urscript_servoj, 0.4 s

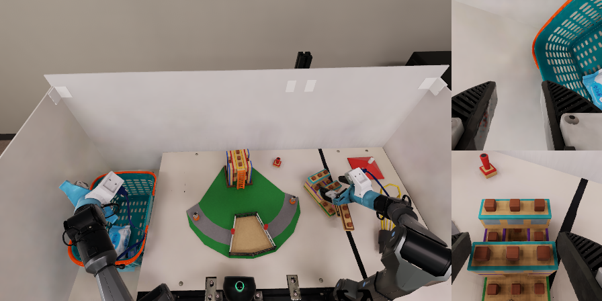R joints -37 94 -46 76 47 -118, 382 -346 101, 71 36 -60, 45 -89 0, 88. L joints 34 59 -60 0 43 72, 267 476 282, 64 46 -61, -29 -60 -75, 43. Camera -80 70 905, 63 0 -78, -2 -100 -1
servoj([-0.6525, 1.6419, -0.8022, 1.3240, 0.8271, -2.0652]) # right
rq_move(13) # right
servoj([0.6012, 1.0331, -1.0517, -0.0014, 0.7485, 1.2494]) # left
rq_move(137) # left

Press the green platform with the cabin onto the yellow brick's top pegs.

servoj([-0.6516, 1.6424, -0.7925, 1.3243, 0.8215, -2.0668]) # right
rq_move(154) # right
rq_move(136) # left
